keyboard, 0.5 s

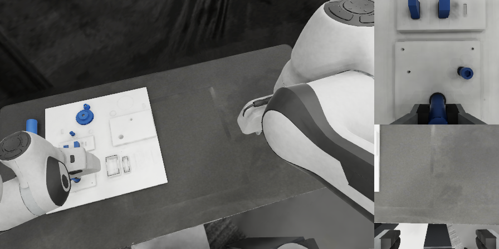R 198 474 228, 2 100 -3, 96 -1 29, 77. L -360 741 174, -1 100 0, 97 1 25, 15. Camera 790, -1 90 43, 100 1 0

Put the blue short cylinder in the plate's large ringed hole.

L> d1 z13
